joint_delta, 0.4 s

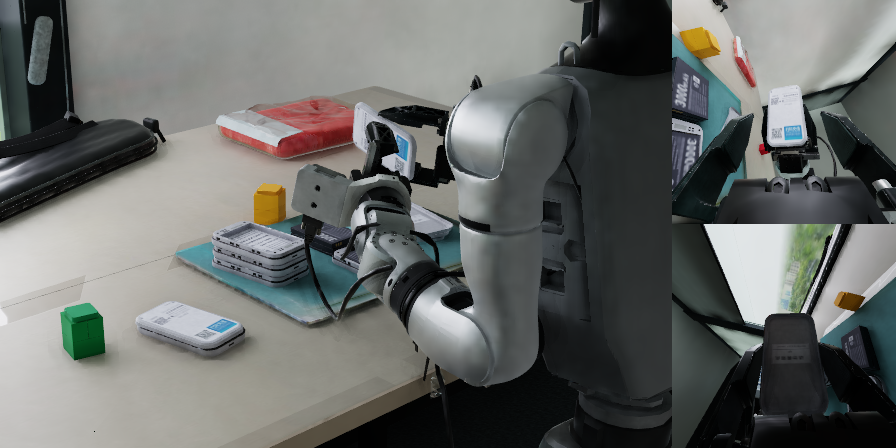R joints -14 -3 -10 -14 92 40 -9, 341 -44 134, 81 58 12, 22 -11 -97, 59. L joints -5 0 -3 -17 -83 29 -1, 309 12 130, 82 -55 17, -24 -6 97, 74. Camera -626 849 550, 71 -60 -37, -65 -76 0

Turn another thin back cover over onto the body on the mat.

R502523499517522502535489 L495497483508488492488501
